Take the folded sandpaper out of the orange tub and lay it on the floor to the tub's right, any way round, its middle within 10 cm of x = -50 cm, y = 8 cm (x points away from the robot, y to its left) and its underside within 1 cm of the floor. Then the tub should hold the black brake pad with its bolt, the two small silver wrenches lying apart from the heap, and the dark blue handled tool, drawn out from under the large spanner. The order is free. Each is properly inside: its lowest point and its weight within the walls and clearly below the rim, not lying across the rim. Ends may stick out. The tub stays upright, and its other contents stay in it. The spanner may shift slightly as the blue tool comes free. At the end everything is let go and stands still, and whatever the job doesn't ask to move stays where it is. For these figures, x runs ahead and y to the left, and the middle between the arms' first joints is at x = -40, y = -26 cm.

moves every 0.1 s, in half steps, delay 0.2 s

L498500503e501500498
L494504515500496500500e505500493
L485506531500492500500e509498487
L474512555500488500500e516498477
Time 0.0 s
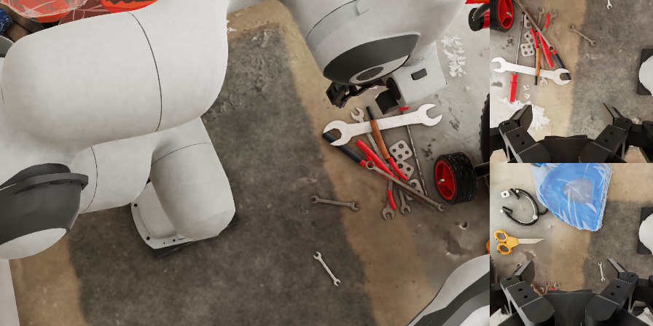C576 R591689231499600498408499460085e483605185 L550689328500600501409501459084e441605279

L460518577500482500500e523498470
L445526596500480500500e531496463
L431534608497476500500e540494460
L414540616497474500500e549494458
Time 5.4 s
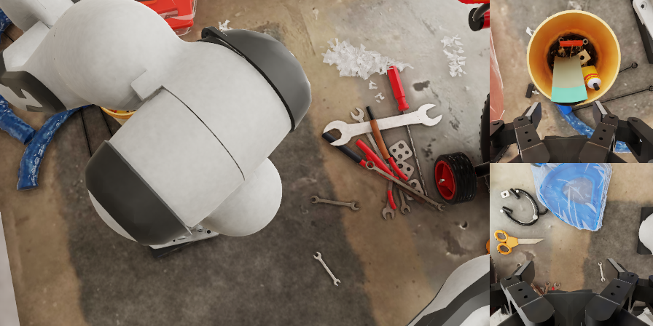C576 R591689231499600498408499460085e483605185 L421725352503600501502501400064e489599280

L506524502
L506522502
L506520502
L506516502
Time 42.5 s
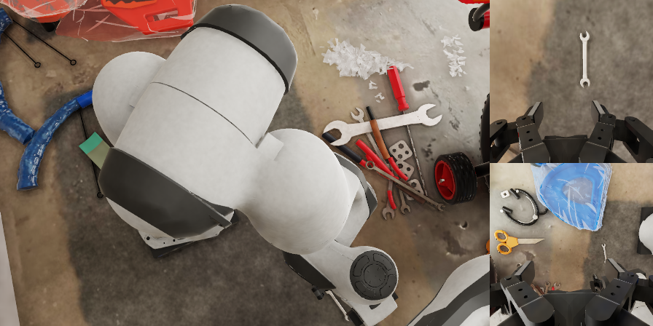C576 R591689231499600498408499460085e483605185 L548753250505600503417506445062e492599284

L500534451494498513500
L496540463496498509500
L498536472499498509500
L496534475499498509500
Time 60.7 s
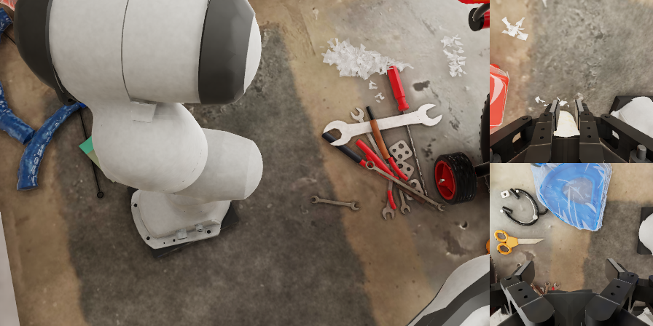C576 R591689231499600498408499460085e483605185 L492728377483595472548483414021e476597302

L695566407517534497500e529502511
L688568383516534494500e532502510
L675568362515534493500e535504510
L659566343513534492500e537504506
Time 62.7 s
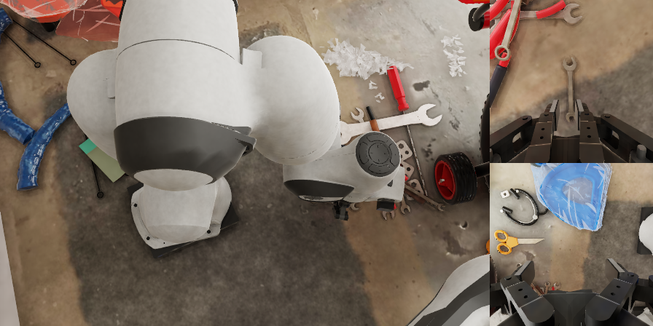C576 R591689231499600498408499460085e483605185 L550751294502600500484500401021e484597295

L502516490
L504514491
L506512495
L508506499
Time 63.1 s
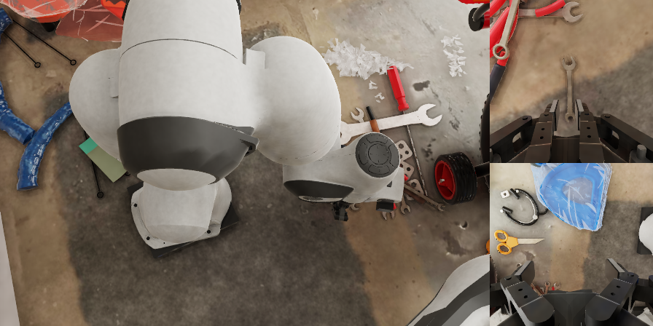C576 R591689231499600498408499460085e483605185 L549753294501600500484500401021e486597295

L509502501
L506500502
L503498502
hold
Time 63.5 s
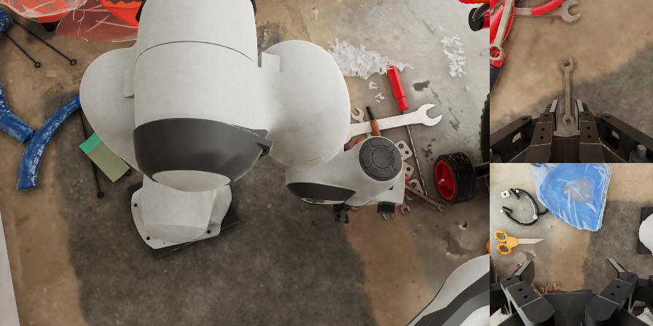C576 R591689231499600498408499460085e483605185 L550754293500600500485500401021e488598295

L497496500
L497496500
L497496500
L497496500
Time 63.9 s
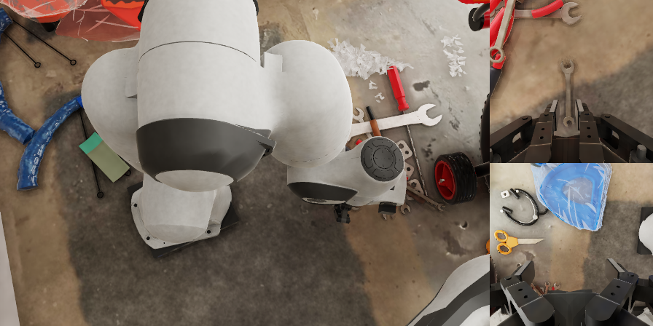C576 R591689231499600498408499460085e483605185 L551754293500600500484500401021e489598295

L497496500
L497496500
L497496500
L497496500
L490514503500500500540
L487530505500502500540
L483540507500502500540
L485540507500502500528
L487542508500502500517
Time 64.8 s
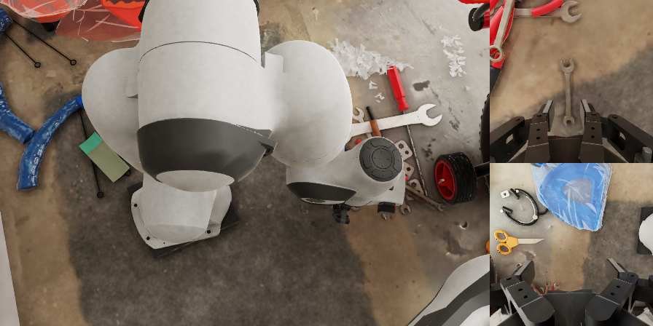C576 R591689231499600498408499460085e483605185 L550755293500600500484500401045e490598295

L491540509500502500505
L491538509
L491534509
L491534509
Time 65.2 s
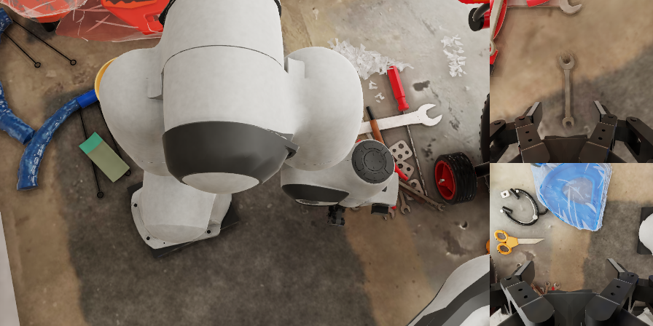C576 R591689231499600498408499460085e483605185 L548759293500600500484500401062e496599295

L491532509
L494528508
L494524508
L495522507
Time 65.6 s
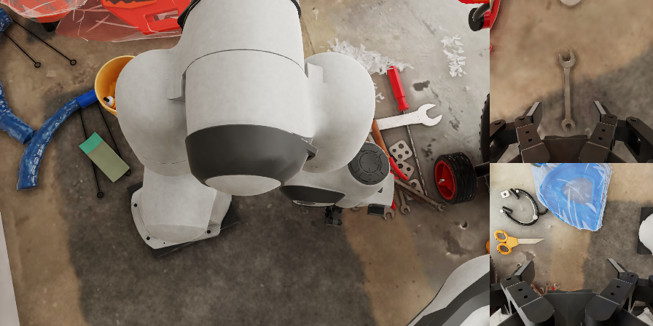C576 R591689231499600498408499460085e483605185 L547762294500600500485500401062e500600295

L498518506
L498516506
L499514504
L501512506
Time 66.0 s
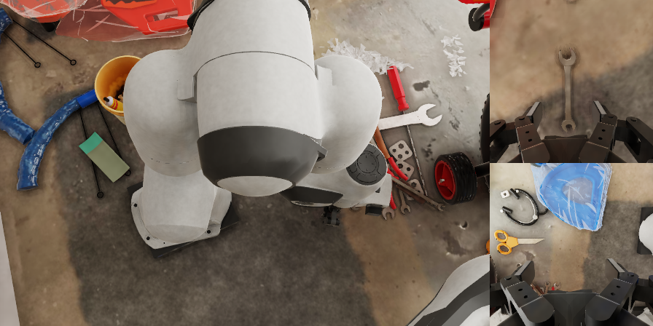C576 R591689231499600498408499460085e483605185 L547763294500600500485500401062e502601295

L501512506
L501512506
L499512504
L499510502
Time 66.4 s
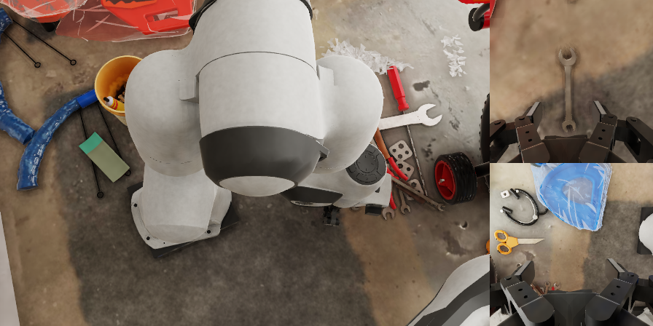C576 R591689231499600498408499460085e483605185 L547764294500600500484500401062e503602295

L500506500
hold
L504498498
L506496499
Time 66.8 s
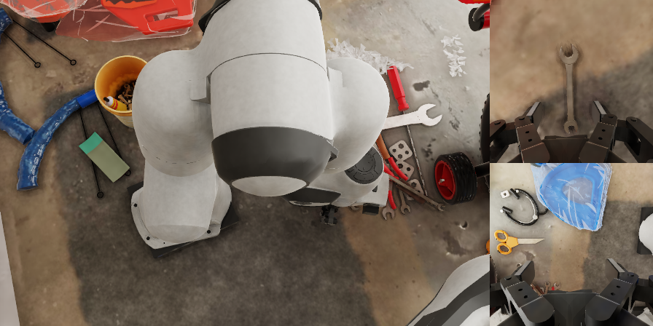C576 R591689231499600498408499460085e483605185 L546765295500600500483500401062e505602295

L504496501
L503496500
hold
hold
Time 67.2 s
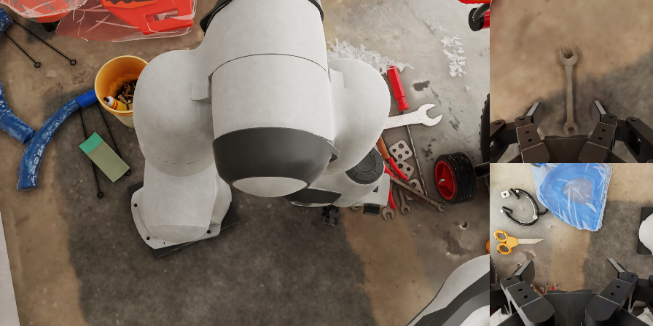C576 R591689231499600498408499460085e483605185 L547765294500600500483500401062e505602295

hold
L497498500500500500460
L497498500500500500460
L497498500500500500460
L497498500500500500460
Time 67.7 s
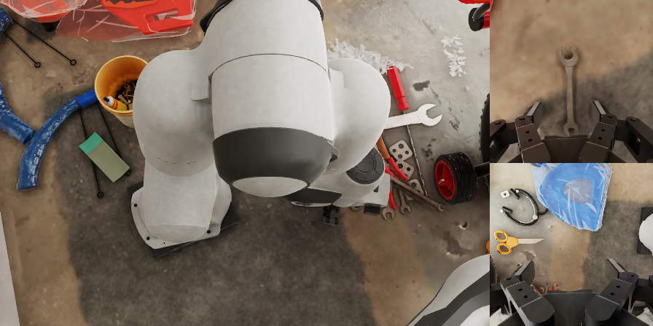C576 R591689231499600498408499460085e483605185 L547765294500600500483500401046e505602295

L500500500500500500467
L500500500500500500479
L500500500500500500491
L500500500500500500490
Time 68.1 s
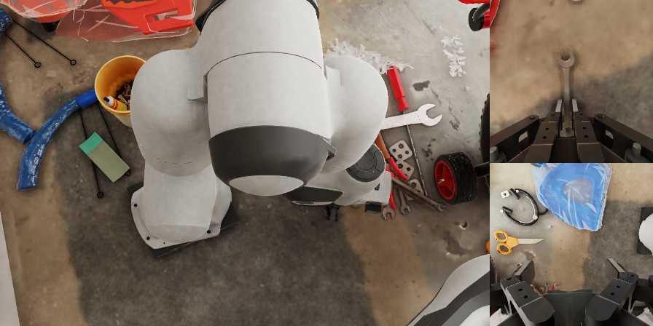C576 R591689231499600498408499460085e483605185 L547764295501600500484500401009e504602295

L500500500500500500490
hold
hold
hold
hold
Le500500500
Le500500500
Le500500500
Le500500500
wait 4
L506478499
L512456501
L516418519499496502490
L521384537497494500490
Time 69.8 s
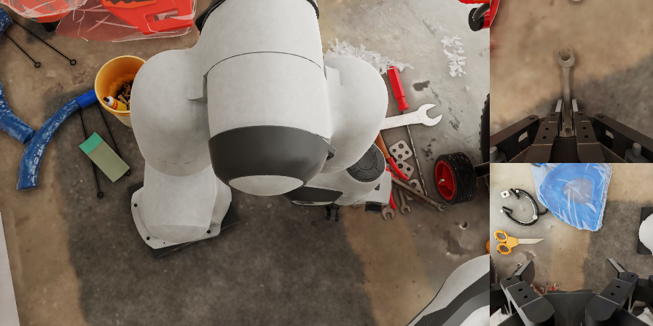C576 R591689231499600498408499460085e483605185 L548764295500600500484500401009e500601295

L506378585493484503490
L489384627488478504490
L464400656487472505490
L450416665484470508490
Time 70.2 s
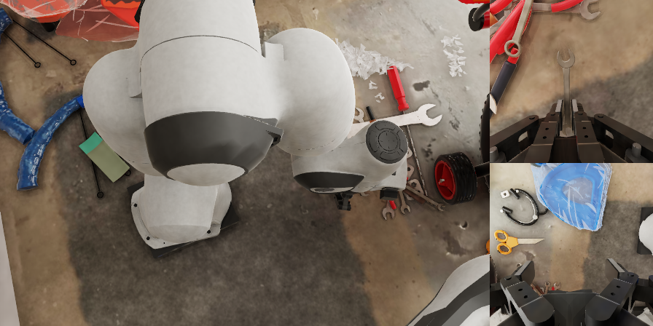C576 R591689231499600498408499460085e483605185 L550749304496600497491497400009e485597297

L435424659486470512490
L426428651488470514490
L414428643490470515490
L405428636490472515490
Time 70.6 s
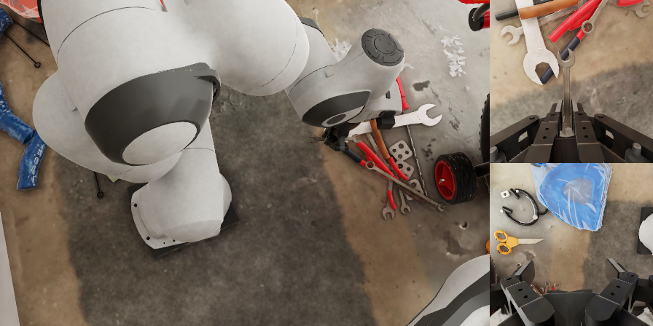C576 R591689231499600498408499460085e483605185 L540736332491599486511487401009e468597299

L391428624490472518490
L381428617490472518490
L370428604492472519490
L362428596492472519490
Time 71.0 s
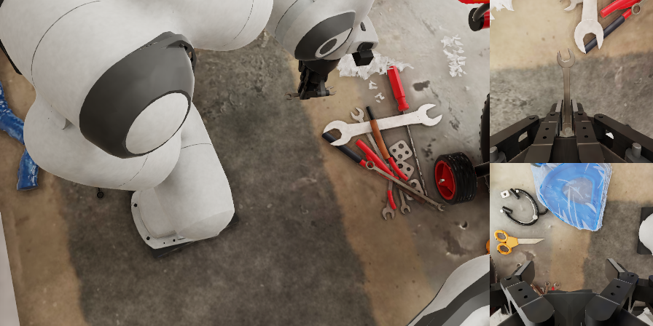C576 R591689231499600498408499460085e483605185 L524726352485596478528483406009e462597298

L352428582491472520490
L346428570492472521490
L340428557492472521490
L337428544494472523490
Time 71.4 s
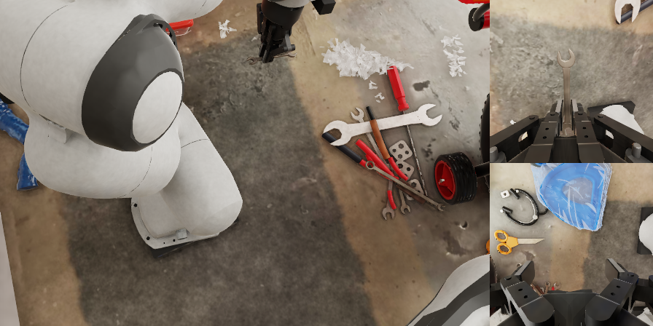C576 R591689231499600498408499460085e483605185 L501716365479593469545481413009e458598296

L333428529494474523490
L329428517494474523490
L329442493494474525490
L329458473496472527490
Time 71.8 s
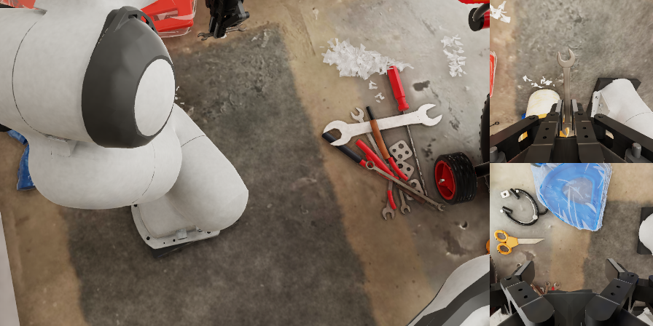C576 R591689231499600498408499460085e483605185 L479706370474589462558483420009e456598293

L338496442495472528490
L348526420497470529490
L371558405498472530490
L391576394499474529490
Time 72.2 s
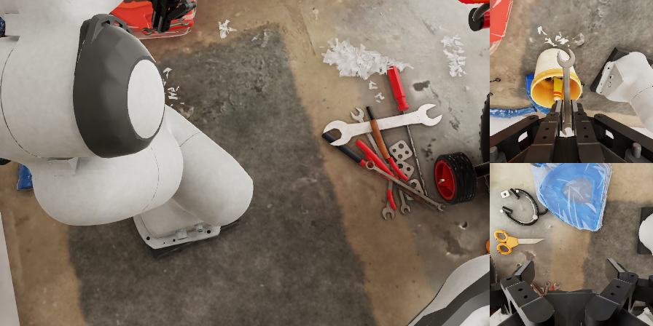C576 R591689231499600498408499460085e483605185 L452702366468583454571489430009e454599288

L424572410501482523490
L449562430504486515490
L474540460508494510490
L488524482508498506490
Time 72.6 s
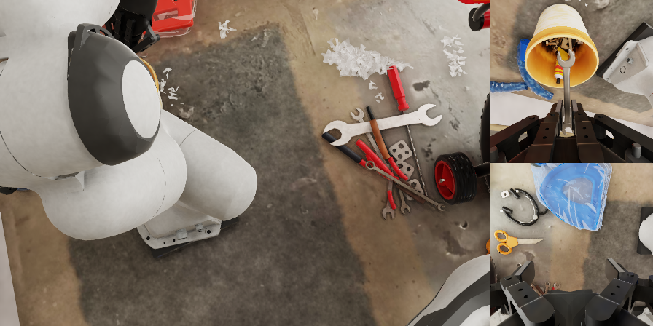C576 R591689231499600498408499460085e483605185 L437712351464576446580496440009e453600284

L496514495509500504490
L498510499509500504490
L498510499509500504490
L498510499508502503490
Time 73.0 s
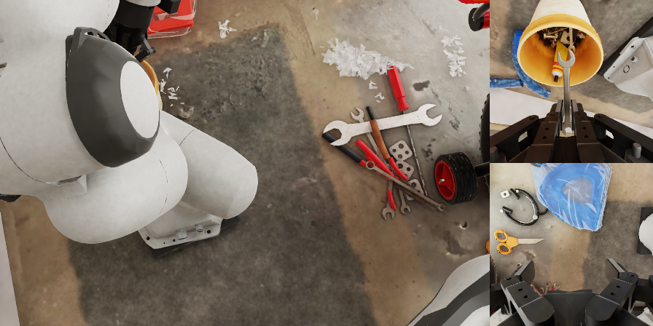C576 R591689231499600498408499460085e483605185 L436713349463576446581497441009e453600283

L500508497506502502490
L502506497
L501504498
hold
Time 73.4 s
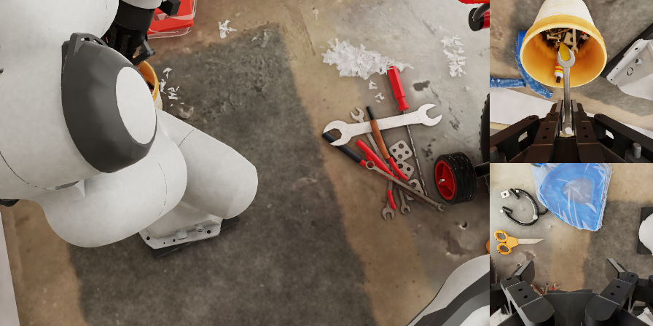C576 R591689231499600498408499460085e483605185 L436714349462577448580500440009e452601281

hold
hold
hold
hold
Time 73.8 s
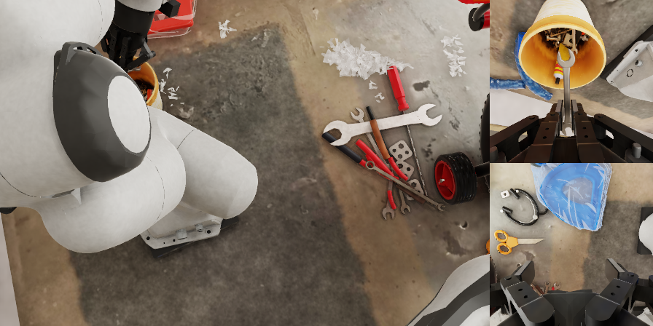C576 R591689231499600498408499460085e483605185 L436714349462577449580500440009e451601280

hold
hold
hold
L494520501
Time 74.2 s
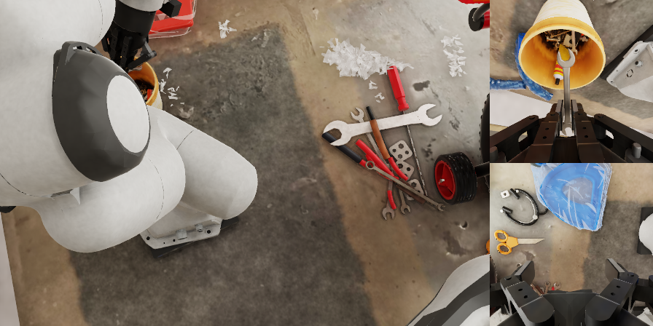C576 R591689231499600498408499460085e483605185 L436714349462577449580500440009e451601281

L493542500
L493566500
L495578497
L497574498495500504490
L496564499494500505490
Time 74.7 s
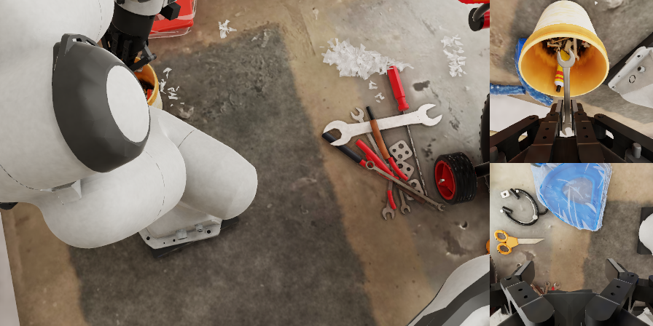C576 R591689231499600498408499460085e483605185 L436723349464579451580500440009e452600285

L494544501494500505490
L493536500495500504490
L494532501
L497528500
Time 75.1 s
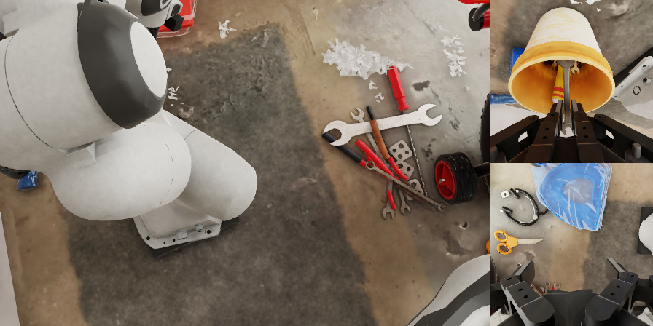C576 R591689231499600498408499460085e483605185 L436729349463578450580500440009e455599292

L498528499
L498526499
L500528497
L500528497
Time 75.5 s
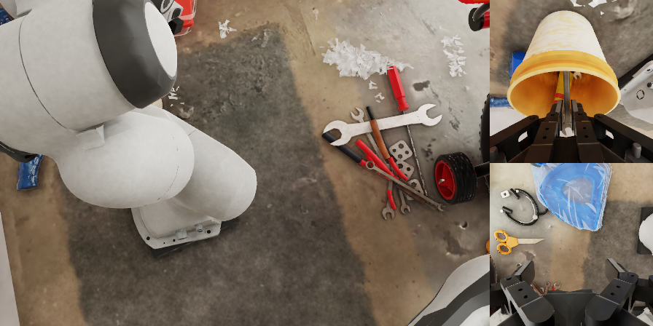C576 R591689231499600498408499460085e483605185 L435732350463578450580500440009e457598296

L500522497
L500516497
L501512498
L501508498
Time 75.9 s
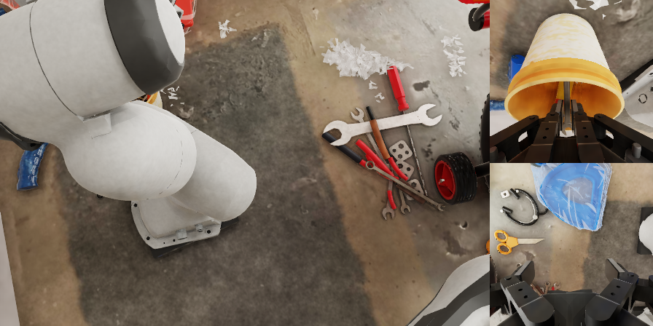C576 R591689231499600498408499460085e483605185 L435734350462578450580500440009e458598298

L501506498
L504504498
L504502501
hold
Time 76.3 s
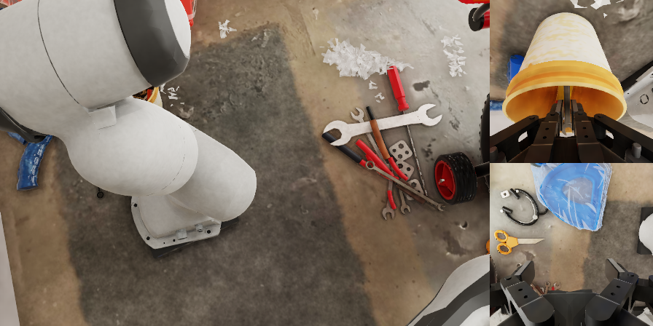C576 R591689231499600498408499460085e483605185 L435735349462577449580500440009e460598300

L500498503
L499496504
L499496504
L499496502
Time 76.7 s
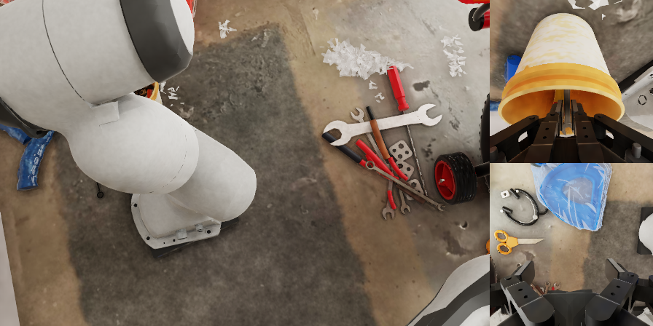C576 R591689231499600498408499460085e483605185 L435736349463577449580499440009e460598301

L499498502
hold
hold
hold
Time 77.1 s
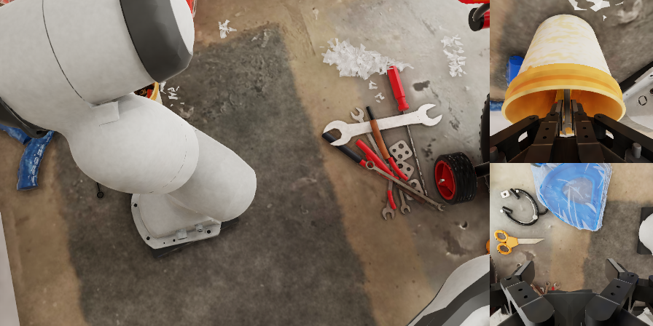C576 R591689231499600498408499460085e483605185 L435736350463577449580500441009e460598301

L500498497500500500514
L500496497500500500514
L500474497500500500514
L500452497500500500507
L506412512500502497500
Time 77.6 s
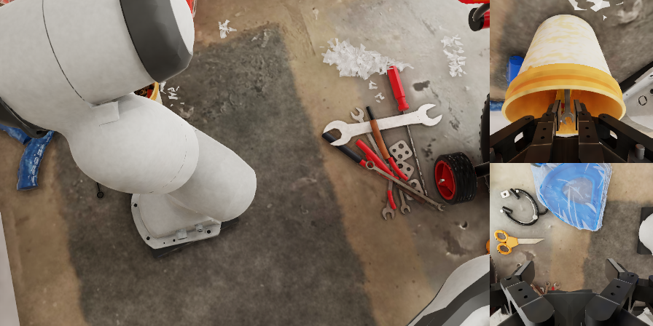C576 R591689231499600498408499460085e483605185 L435735349462577448581500441023e460598300

L514378525503504492500
L536394574503514475500
L550424616504524463500
L563460644501530457500
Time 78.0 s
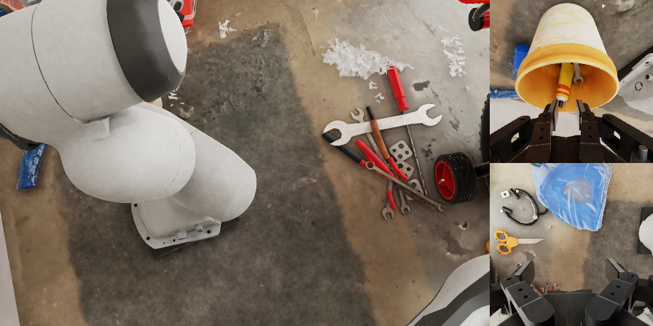C576 R591689231499600498408499460085e483605185 L437723354462576447579498439023e458598297

L567484655495536458500
L582506651493540461500
L592518643494544464500
L615526608494544467500
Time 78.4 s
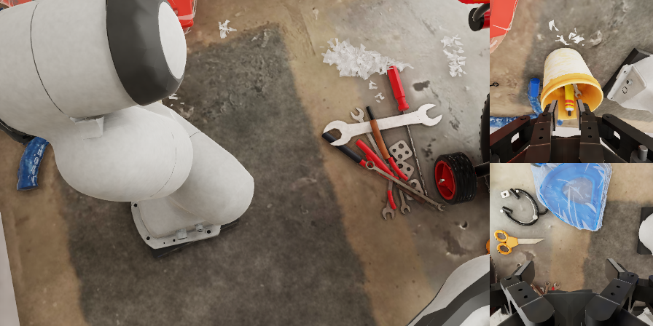C576 R591689231499600498408499460085e483605185 L450716375476586454565480427023e462598302

L633528579495544465500
L648526540498542464500
L655524516501542464500
L658520491504542463500
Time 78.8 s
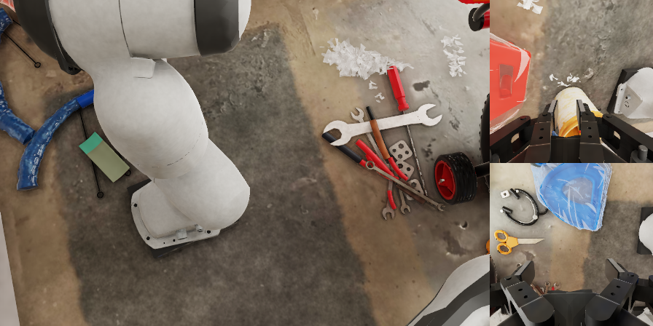C576 R591689231499600498408499460085e483605185 L472721389483589457543467416023e474599314

L660518478505542462500
L658520459506540460500
L656522446509540460500
L650522429510542461500
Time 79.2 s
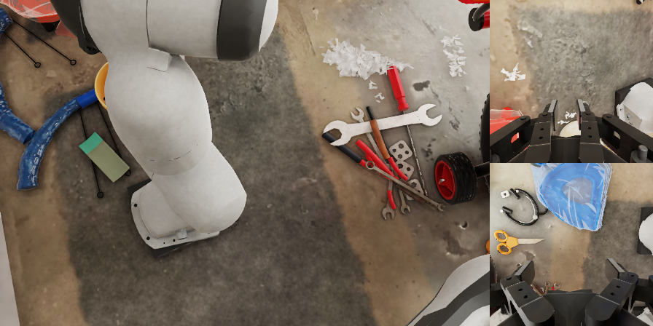C576 R591689231499600498408499460085e483605185 L503725387492592461515463408023e481599315

L646518417512542459500
L642512402512542459500
L636508393513542458500
L625508378514542459500
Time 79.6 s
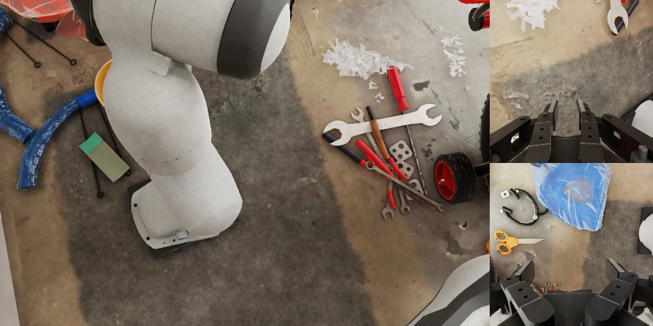C576 R591689231499600498408499460085e483605185 L525730378499594465492465407023e483599313

L616510369514542459500
L598516356517542458500
L585520347519544459500
L567526339519544462500
